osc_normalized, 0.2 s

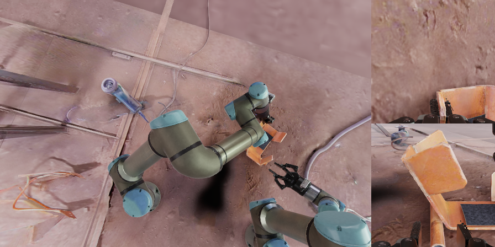R 343 -262 63, 33 87 -38, 94 -35 0, 40. L 560 -158 37, -13 -43 -89, -31 -84 45, 6. Camera 206 158 1239, 17 6 -98, 32 -95 0

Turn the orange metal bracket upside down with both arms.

[0.049, 0.128, -0.100, 0.000, 0.000, 0.000, 0.08, 0.000, 0.000, 0.000, 0.000, 0.000, 0.000, 0.99]
